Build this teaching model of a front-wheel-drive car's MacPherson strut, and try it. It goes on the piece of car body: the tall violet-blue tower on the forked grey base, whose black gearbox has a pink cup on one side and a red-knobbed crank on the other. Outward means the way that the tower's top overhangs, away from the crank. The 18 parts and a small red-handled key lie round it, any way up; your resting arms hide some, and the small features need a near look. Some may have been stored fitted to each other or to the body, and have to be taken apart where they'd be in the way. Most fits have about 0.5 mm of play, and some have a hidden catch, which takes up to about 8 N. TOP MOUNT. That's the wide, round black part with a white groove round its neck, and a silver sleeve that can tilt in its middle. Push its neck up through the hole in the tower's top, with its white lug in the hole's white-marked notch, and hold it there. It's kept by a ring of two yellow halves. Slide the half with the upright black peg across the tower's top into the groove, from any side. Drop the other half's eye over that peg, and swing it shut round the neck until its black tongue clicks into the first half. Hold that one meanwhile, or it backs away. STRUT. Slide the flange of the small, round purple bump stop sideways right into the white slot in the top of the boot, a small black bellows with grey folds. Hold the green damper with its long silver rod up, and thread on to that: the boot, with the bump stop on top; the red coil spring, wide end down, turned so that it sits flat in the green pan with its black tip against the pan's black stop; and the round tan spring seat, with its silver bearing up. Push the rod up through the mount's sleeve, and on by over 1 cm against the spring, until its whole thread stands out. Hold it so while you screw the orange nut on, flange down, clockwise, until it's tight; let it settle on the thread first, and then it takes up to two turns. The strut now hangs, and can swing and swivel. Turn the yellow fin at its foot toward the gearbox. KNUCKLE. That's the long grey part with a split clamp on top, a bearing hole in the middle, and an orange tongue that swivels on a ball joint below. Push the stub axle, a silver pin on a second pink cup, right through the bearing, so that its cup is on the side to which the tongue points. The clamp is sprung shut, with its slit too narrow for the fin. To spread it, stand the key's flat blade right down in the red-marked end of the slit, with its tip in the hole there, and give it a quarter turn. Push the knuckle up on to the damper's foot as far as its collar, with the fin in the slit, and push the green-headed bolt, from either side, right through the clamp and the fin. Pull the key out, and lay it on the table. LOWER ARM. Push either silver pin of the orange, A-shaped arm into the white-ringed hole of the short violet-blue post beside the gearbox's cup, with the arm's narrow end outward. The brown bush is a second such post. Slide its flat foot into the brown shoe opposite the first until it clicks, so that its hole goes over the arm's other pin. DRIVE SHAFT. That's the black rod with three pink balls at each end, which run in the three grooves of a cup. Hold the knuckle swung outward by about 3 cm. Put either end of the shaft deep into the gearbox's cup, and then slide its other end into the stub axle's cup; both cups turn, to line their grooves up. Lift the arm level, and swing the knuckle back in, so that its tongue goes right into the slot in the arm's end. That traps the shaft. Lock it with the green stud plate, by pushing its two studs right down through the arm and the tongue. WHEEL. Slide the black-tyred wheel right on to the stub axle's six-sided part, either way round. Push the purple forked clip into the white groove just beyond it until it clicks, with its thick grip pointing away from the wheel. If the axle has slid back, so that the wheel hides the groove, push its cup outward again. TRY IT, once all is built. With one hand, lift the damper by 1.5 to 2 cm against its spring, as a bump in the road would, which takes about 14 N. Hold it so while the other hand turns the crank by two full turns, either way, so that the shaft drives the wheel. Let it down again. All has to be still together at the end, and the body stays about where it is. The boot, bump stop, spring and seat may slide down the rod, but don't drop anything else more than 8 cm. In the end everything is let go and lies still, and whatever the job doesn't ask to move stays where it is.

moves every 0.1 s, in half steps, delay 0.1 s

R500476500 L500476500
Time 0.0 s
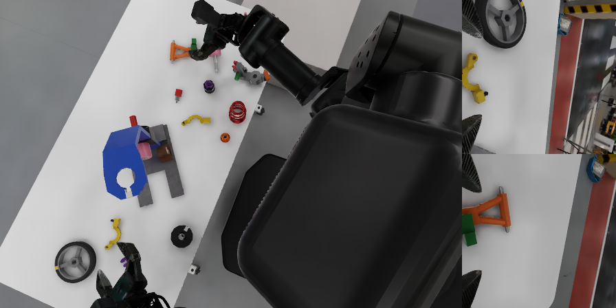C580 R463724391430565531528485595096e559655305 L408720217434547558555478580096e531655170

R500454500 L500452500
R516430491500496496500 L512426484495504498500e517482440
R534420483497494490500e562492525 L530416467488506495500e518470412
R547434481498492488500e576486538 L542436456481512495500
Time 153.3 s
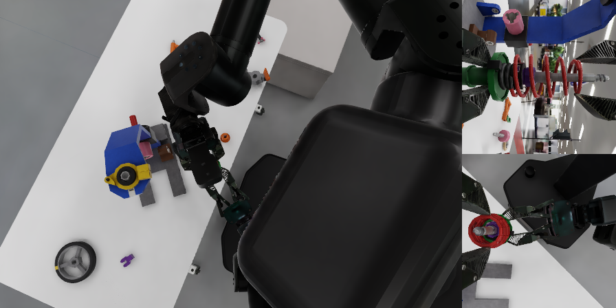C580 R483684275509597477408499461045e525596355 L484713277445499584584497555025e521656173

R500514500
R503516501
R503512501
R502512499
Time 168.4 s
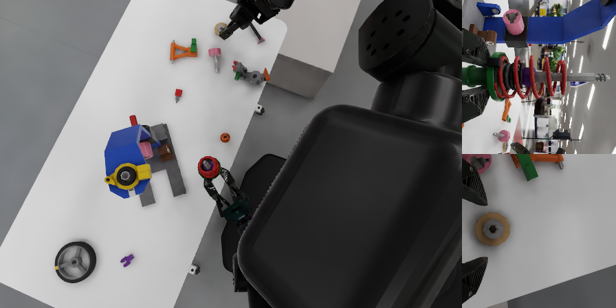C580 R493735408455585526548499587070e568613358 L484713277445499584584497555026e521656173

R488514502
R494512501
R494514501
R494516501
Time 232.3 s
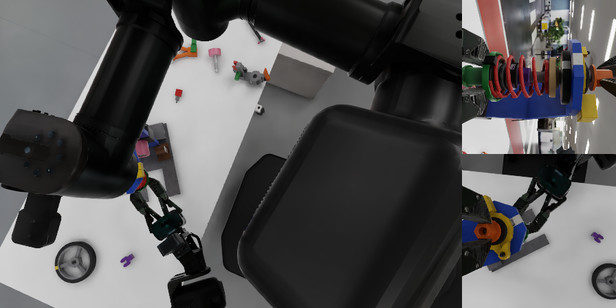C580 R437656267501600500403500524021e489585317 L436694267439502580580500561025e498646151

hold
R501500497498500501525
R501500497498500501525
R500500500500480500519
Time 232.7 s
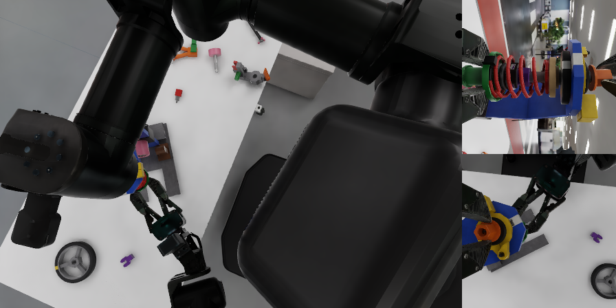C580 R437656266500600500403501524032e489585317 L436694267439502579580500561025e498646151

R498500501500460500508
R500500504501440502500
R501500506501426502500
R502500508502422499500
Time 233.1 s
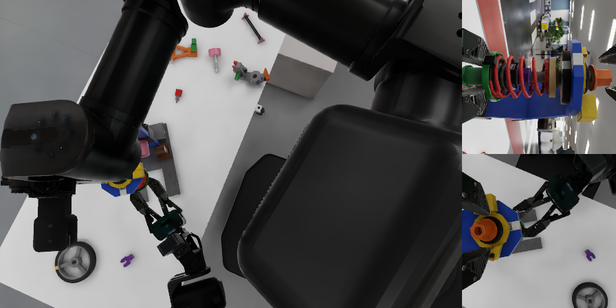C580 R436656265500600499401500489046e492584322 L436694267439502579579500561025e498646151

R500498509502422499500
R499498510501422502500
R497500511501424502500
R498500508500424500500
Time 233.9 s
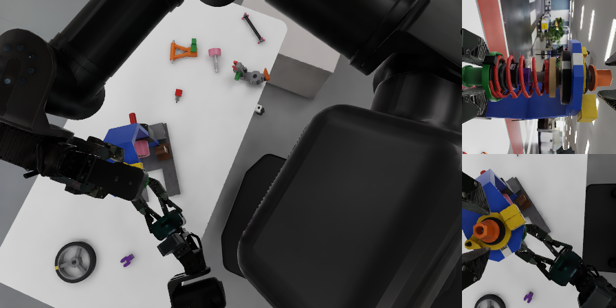C580 R438656266500600500474500403046e494581326 L436694267439502579579500561025e498646151

R495500498500424500500
R495498498500436500500
R497498495500450500500e481514449
R497498495500474500495e490514474
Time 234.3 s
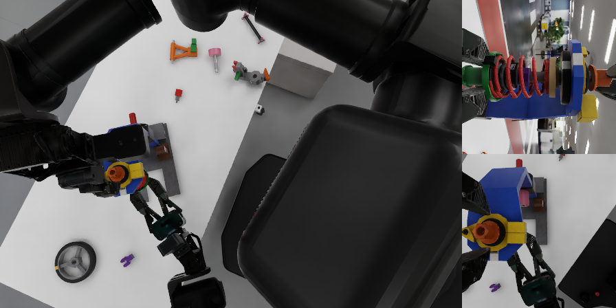C580 R437656267500600501525501403046e489581317 L436694267439502579579500561025e498646151

R501502493497494499495
R501500497498500501490
R502500499500500500490
R502500499500500500490
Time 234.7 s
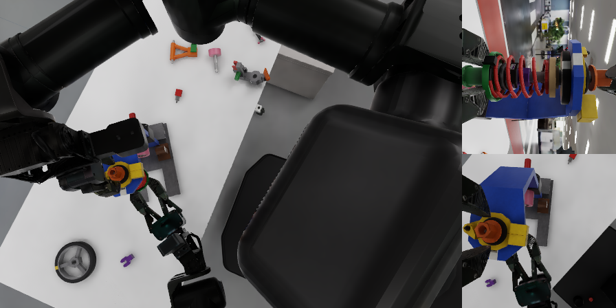C580 R437656266500600500532500405039e488583314 L436694267439502579579500561025e498646151

R502500499500500500490
R502500499500500500490
R500500500500500500492
R500500500500500500495
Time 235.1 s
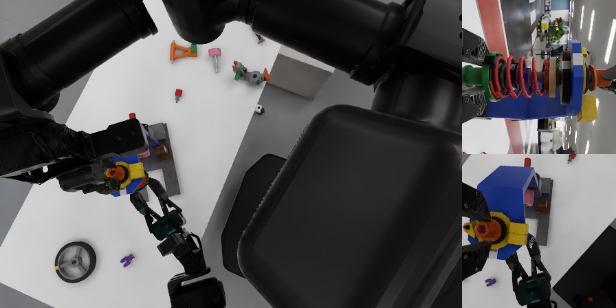C580 R437656266500600500532500405028e488583314 L436694267439502579579500561025e498646151

hold
hold
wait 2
R500500500500500500495
R500500500500500500495
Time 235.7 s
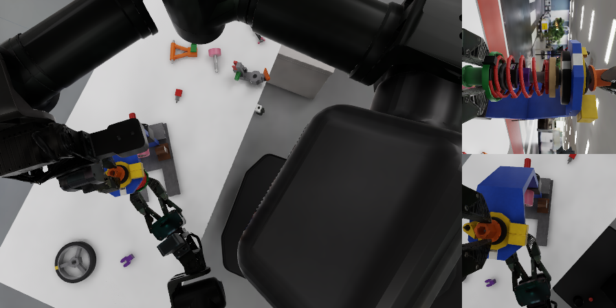C580 R437656266500600500532500405023e488583314 L436694267439502579579500561025e498646151

R500500500500500500490
R501500497500500500490
R501500497500500500495
R500500500500500500495
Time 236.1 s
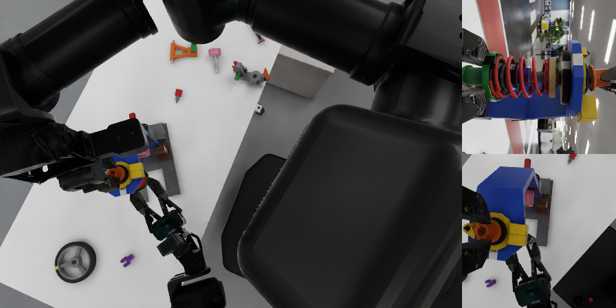C580 R437656266500600500532500405021e488583314 L436694267439502579579500561025e498646151

R500500500500500500495
R500500500500500500505
R502500499500508500500
R502500499500518500500
R503500501499528498500
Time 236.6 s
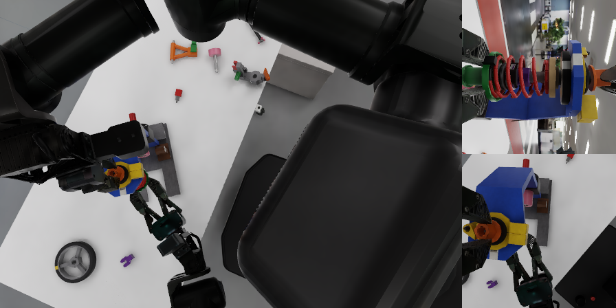C580 R437656266500600500527501404021e489583316 L436694267439502579579499561025e498646151

R503500501499536498500
R503500501500538500500
R503500501500536500500
R503500501500536500500
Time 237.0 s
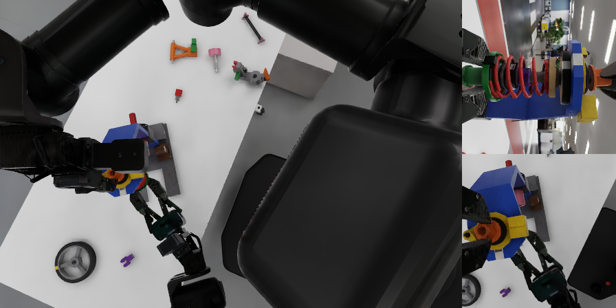C580 R437656266500600500501500400021e491582321 L436694267439502579579499561025e498646151

R503500501500536500500
R503502501500536500500
R503500501500536500500
R503500501500538500500
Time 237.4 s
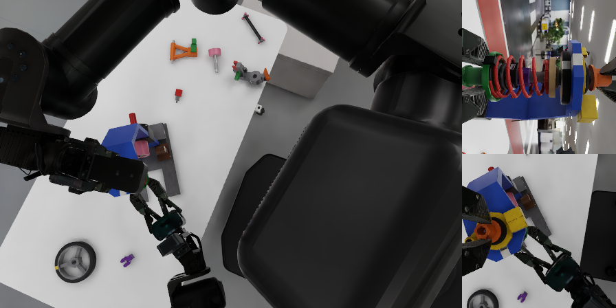C580 R437656266500600500474500403021e493583326 L436694267439502579579499561025e498646151

R503500501500538500500
R503500501500536500500
R502500499499536498500
R502502499499536498500
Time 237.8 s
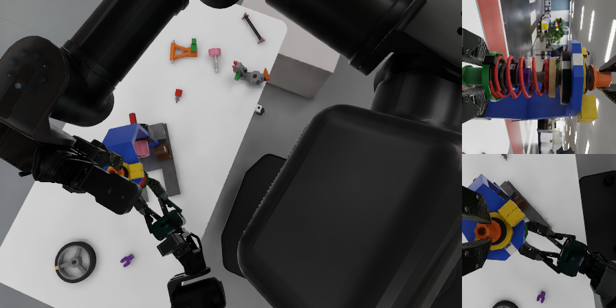C580 R437656266500600500448500415021e495583329 L436694267439502579579499561025e498646151

R502502499500536500500e502492503
R503502501500536500500e501490502
R501500502500536500500
R503500501500536500500
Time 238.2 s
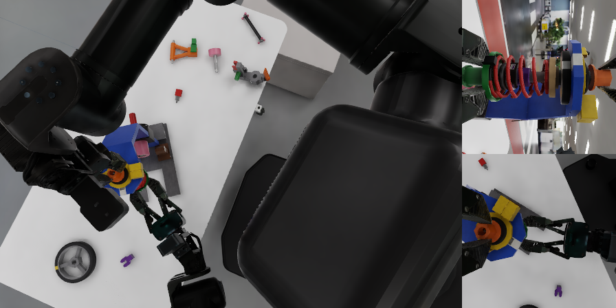C580 R437656266500600500426500433021e495582329 L436694267439502579579499561025e498646151

R502502499500536500500
R502502499500538500500
R502502499500538500500
R502502499500536500500
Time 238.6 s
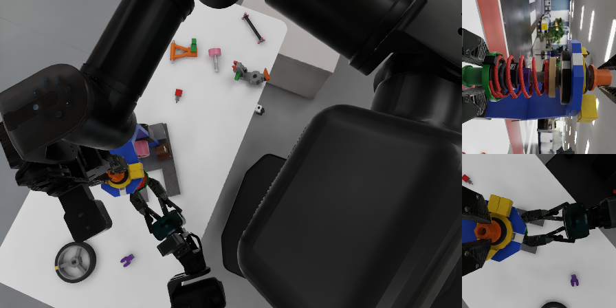C580 R437656266500600500410500456021e494583328 L436694267439502579579500561025e498646151

R502502499500536500500
R502502499500538500500
R502502499499538498500
R502502499499536498500
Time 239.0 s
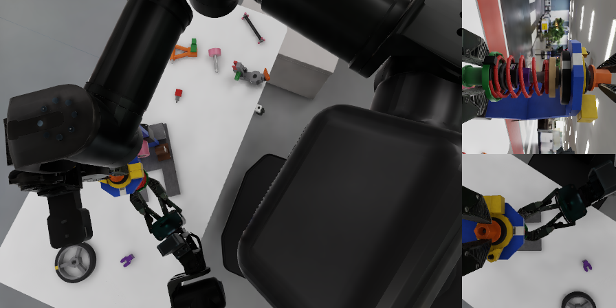C580 R437656266499600500402499483021e493584325 L436694267439502579579500561025e498646151

R502502499501538497500
R502502499501538497500
R501502497500538500500
R501502497500532500500
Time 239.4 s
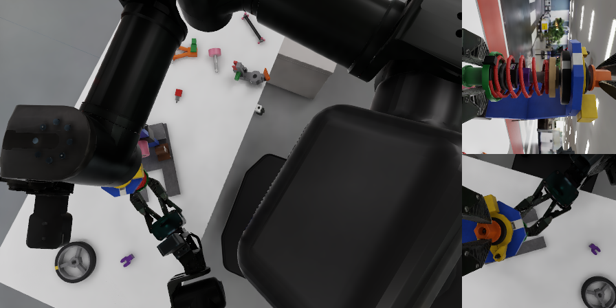C580 R437656266500600500401500510021e490585320 L436694267439502579579500561025e498646151

R499502498499524498500
R500502500499512498500
hold
hold
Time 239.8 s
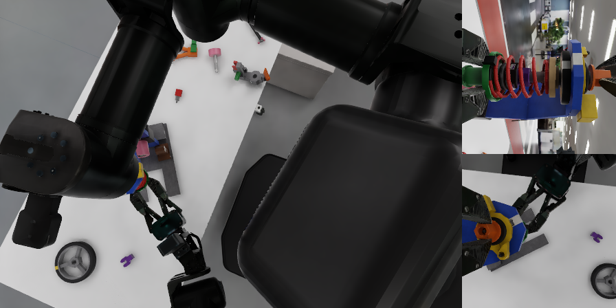C580 R436656266500600500403500524021e489586317 L436694267439502579579500561025e498646151

hold
R502502499500502500525
R502502499500502500525
R499500498500480500520
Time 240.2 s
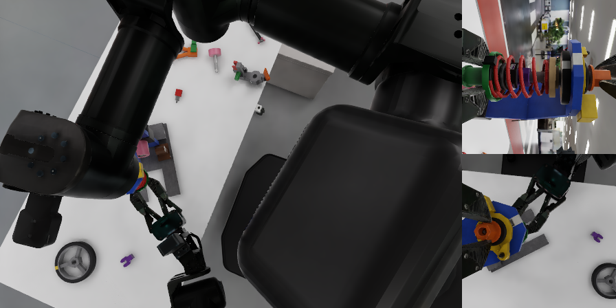C580 R437657266500600500403500525032e490586317 L436694267439502579579500561025e498646151

R497498499500460500508
R499498507500442500500
R499496507501430502500
R500496512501426502500
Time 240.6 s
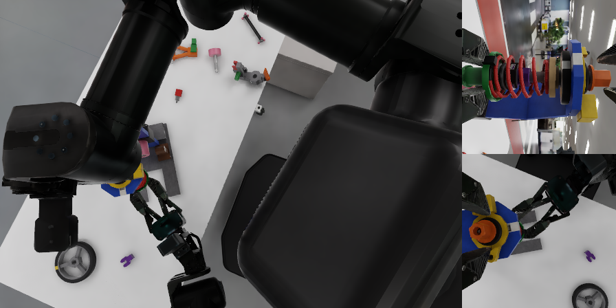C580 R437657265501600499401500490045e491585322 L436694267439502579579500561025e498646151

R499498510501426502500
R498498513503428501500
R497498511502428499500
R494498510500428500500
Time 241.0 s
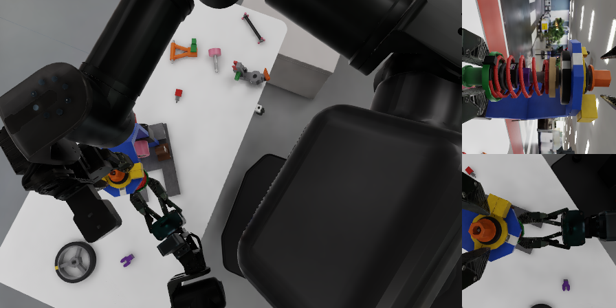C580 R438657264501600499422500437046e495583328 L436694267439502579579500561025e498646151

R494498510501428502500
R494498510501426502500
R494498506501426502500
R493498504501428502500
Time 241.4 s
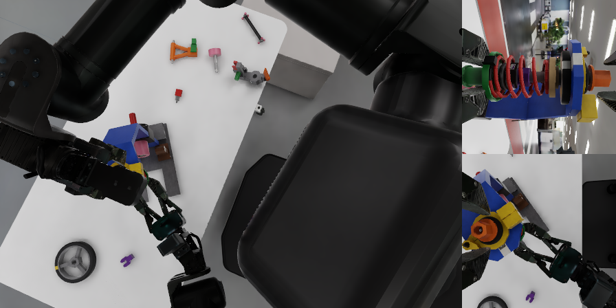C580 R438657266501600499468500405046e494582327 L436694267439502579579500561025e498646151

R494498501501426502500
R494498501501440502500
R493496499501454502500
R495496498500476500495
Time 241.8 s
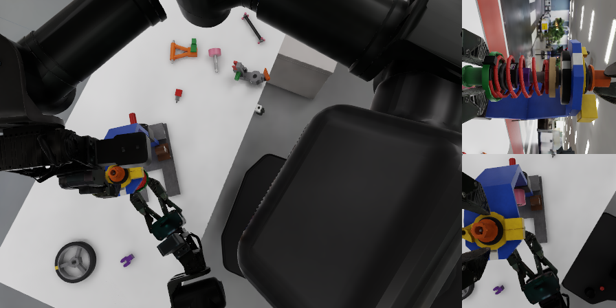C580 R438657266500600500517500401046e490582319 L436694267439502579579500561025e498646151

R494496497500494500495e497508490
R497498499500500500490
R501500497498500501490
R499498498500500500490
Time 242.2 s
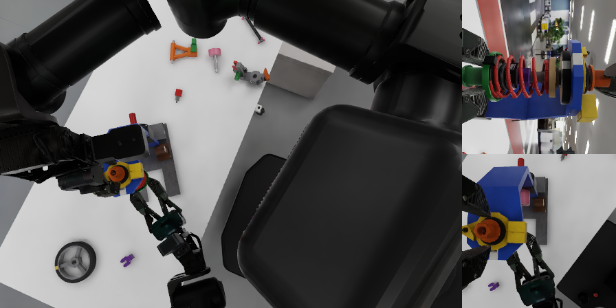C580 R437657266500600500524500403038e489582316 L436694267439502579579500561025e498646151

R498498501500500500490
R498498501501500502490
R498500501501500502492
hold
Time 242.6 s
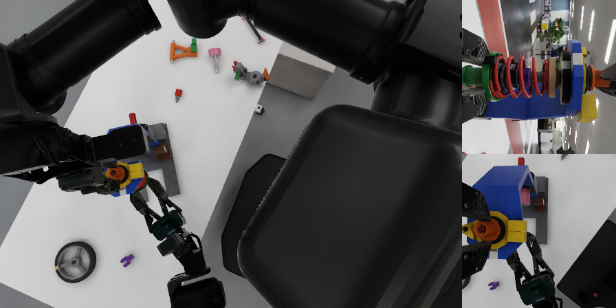C580 R437657266500600500524500403026e489583316 L436694267439502579579500561025e498646151

hold
hold
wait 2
R500500500500500500495
R500500500500500500495
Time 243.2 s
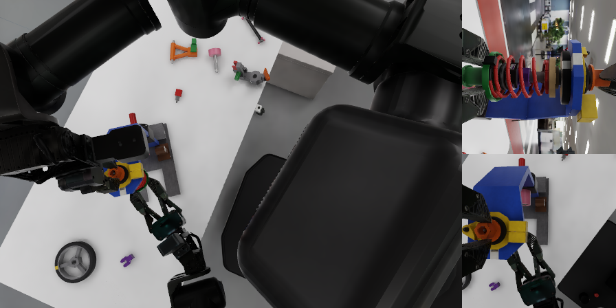C580 R437657266500600500524500403023e489583316 L436694267439502579579500561025e498646151

R502500499500500500490
R502500499500500500490
R502500499500500500495
R502500499499500498495
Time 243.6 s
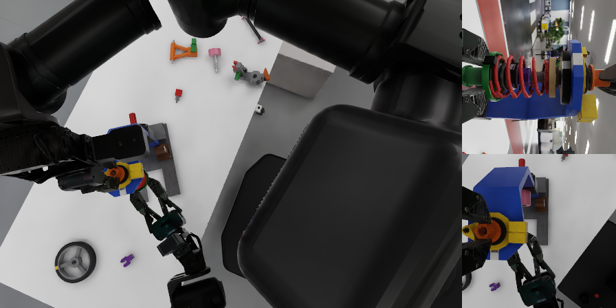C580 R437657266500600501524501403021e489583316 L436694267439502579579500561025e498646151

R502500499499500498495
R502500499500500500505
R502500499500508500500
R502500499500518500500
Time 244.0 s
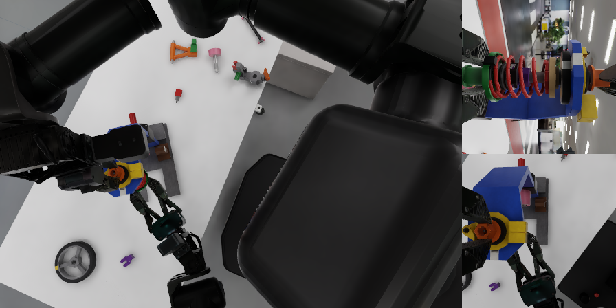C580 R437657266500600500522500403021e489583317 L436694267439502579579500561025e498646151

R502500499500528500500
R503500501500534500500
R503500501497536499500
R503500501497534499500
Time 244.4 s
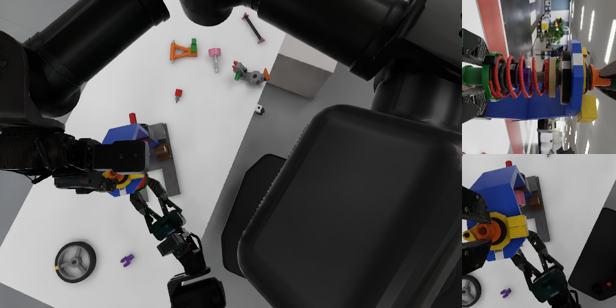C580 R437657266500600501501501400021e491583322 L436694267439502579579499561025e498646151

R503500501499534498500
R502500499500536500500
R502500499500536500500
R503500501500536500500
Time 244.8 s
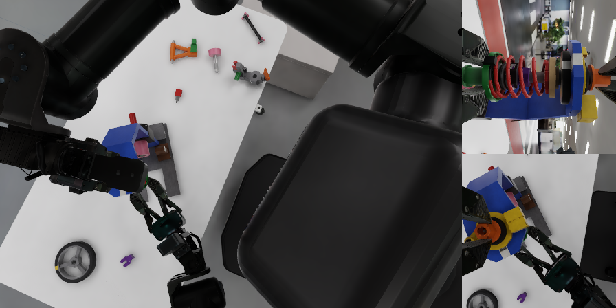C580 R437657266500600500474500403021e493583326 L436694267439502579579499561025e498646151

R502500499499536498500
R502500499499536498500
R502500499500530500500
R502500499500522500500
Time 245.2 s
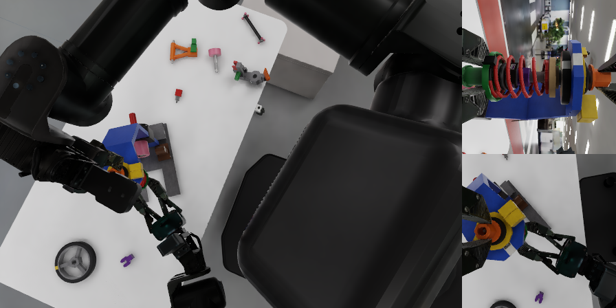C580 R437657266500600501450501413021e495583328 L436694267439502579579499561025e498646151

R500500500498512501500
Re501490502
Re500488500
hold
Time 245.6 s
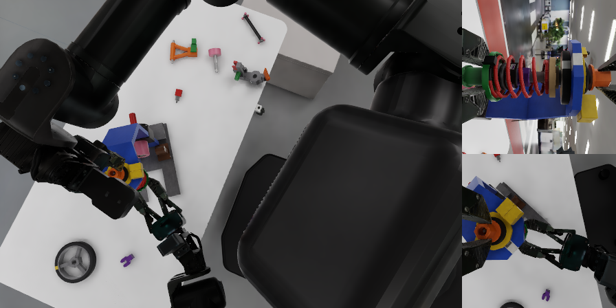C580 R437657266500600500444500417021e495583329 L436694267439502579579500561025e498646151

hold
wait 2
R500500500500508500500
R500500500500516500500
R502500499500526500500
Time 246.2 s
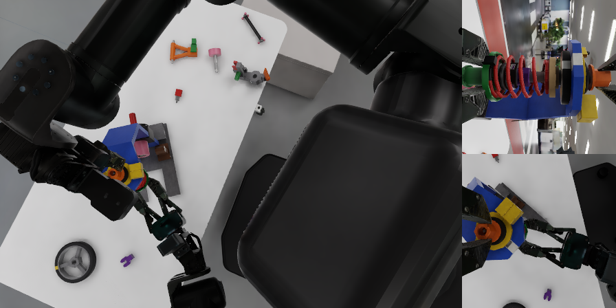C580 R437657266500600500440500420021e495582329 L436694267439502579579500561025e498646151

R502500499500532500500
R502500499499534498500
R502500499499534498500
R500500500500532500500
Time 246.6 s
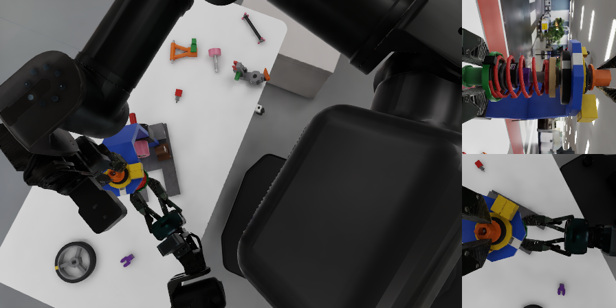C580 R437657266500600500423500436021e495582329 L436694267439502579579500561025e498646151

R500500500500532500500
R502500499500534500500
R502500499500534500500
R500500500500534500500
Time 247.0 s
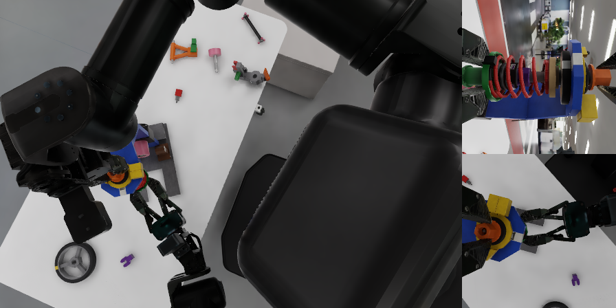C580 R437657266500600500410500457022e494583328 L436694267439502579579500561025e498646151

R500500500499534498505
R502500499499528498500
R500500500500522500500
R500500500500512500500e496492493
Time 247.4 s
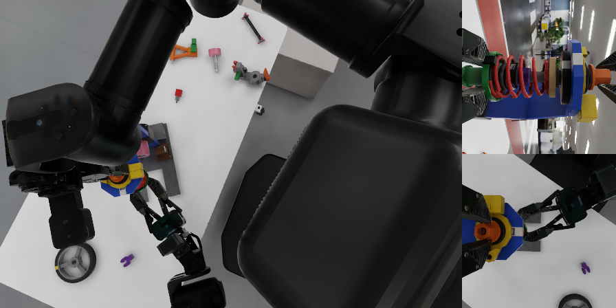C580 R437657266500600500403500478023e493584325 L436694267439502579579500561025e498646151

hold
hold
hold
hold
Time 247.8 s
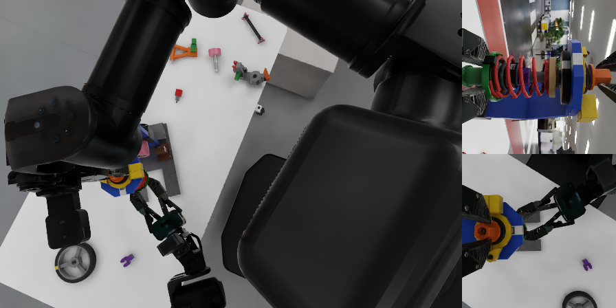C580 R437657266500600499402500481023e493583325 L436694267439502579579500561025e498646151

R500500500500500500490 L501502497498500501490
L503504496496500500490
R500500500500500500514 L503504489489500497490
R500500500500500500510 L506504485485500497490
R500500500500500500519 L506500490490500499490
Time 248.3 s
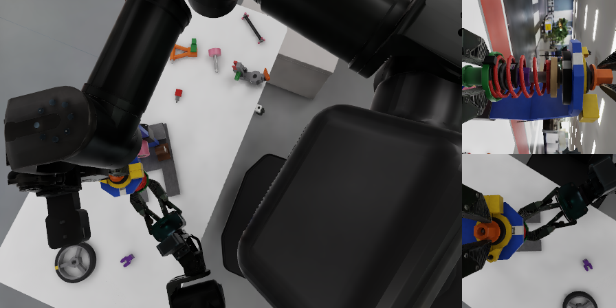C580 R437657266500600500402500481028e493583325 L436694265439507579579502561026e497644149

R500500500500500500513 L505500497
R500500500500500500509
hold
hold
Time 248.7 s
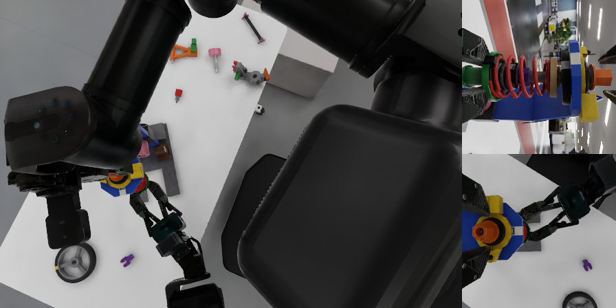C580 R437657266500600500402500481043e493583325 L437694264439509579579503561026e496643146

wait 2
R500492500
R500486500
R500484500
R500484500
